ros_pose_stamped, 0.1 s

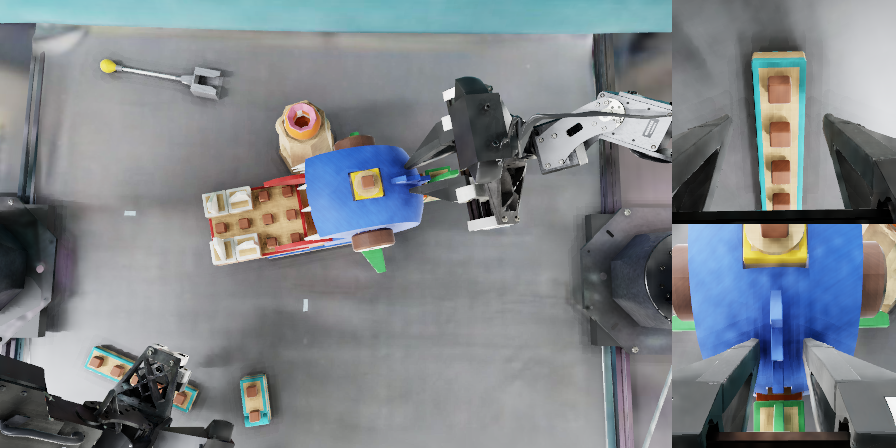R 112 -119 165, -12 70 -70, 98 18 1, 22. L -167 202 48, -2 0 -100, -93 36 2, 51. Camera -13 -23 721, 12 0 -99, 2 -100 0
right_pose: {position: {x: 0.1120, y: -0.1190, z: 0.1650}, orientation: {x: -0.590, y: -0.709, z: -0.250, w: 0.293}}
right_gripper: {position: 0.0217}
left_pose: {position: {x: -0.1667, y: 0.2017, z: 0.0478}, orientation: {x: 0.564, y: -0.826, z: -0.005, w: 0.009}}
left_gripper: {position: 0.0505}

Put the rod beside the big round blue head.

right_pose: {position: {x: 0.1109, y: -0.1180, z: 0.1671}, orientation: {x: -0.589, y: -0.710, z: -0.249, w: 0.297}}
right_gripper: {position: 0.0223}
left_pose: {position: {x: -0.1657, y: 0.2037, z: 0.0405}, orientation: {x: 0.565, y: -0.825, z: -0.007, w: 0.007}}
left_gripper: {position: 0.0491}
